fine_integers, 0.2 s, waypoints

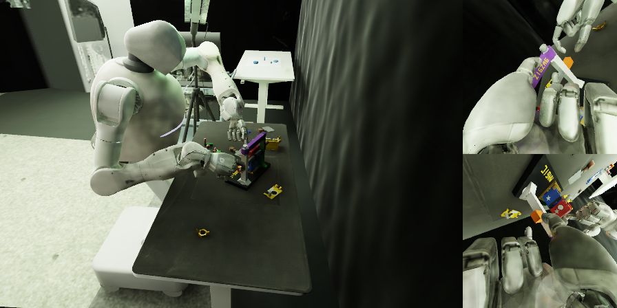R 418 -138 135, 36 52 -77, -84 55 -2, 36, tips -54 -73 197, -51 -116 196, -28 -80 96, -7 -84 89, 10 -90 78. L 444 -16 195, 9 -100 -1, -2 1 -100, 40, tips -46 70 196, -44 118 196, -25 77 97, -6 79 93, 13 85 83. Camera 473 -1095 816, -6 84 -53, 100 7 0
41793,-13796,13536,-11972,21958,4048,3566,-5368,-7250,19687,-5129,-11639,19620,-2757,-7950,9618,-710,-8362,8893,999,-9006,7848,44429,-1613,19461,-1212,21984,-21782,3962,-4622,6953,19629,-4419,11754,19599,-2549,7701,9701,-613,7863,9274,1295,8473,8347

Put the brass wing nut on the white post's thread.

41798,-13792,13529,-11980,21941,4053,3731,-5353,-7296,19674,-5093,-11560,19598,-2757,-7950,9618,-714,-8367,8888,999,-9006,7848,43543,-1716,19459,-1212,21958,-21759,4304,-4619,6960,19627,-4418,11752,19599,-2552,7705,9696,-611,7859,9279,1286,8487,8334
